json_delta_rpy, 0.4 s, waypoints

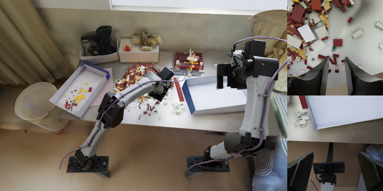R 274 -361 311, 47 -3 -88, -4 -100 1, 87. L 356 -62 64, 29 -18 -94, -55 -83 -1, 30. Camera -152 -1 960, 51 2 -86, 0 -100 -2

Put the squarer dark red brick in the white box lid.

{"right": {"position": {"x": -0.2, "y": 0.1, "z": 0.0}}, "left": {"position": {"x": 10.5, "y": -10.4, "z": -40.8}, "rotation": {"roll": -1.4, "pitch": -1.7, "yaw": 0.0}, "grip": 0.36}}
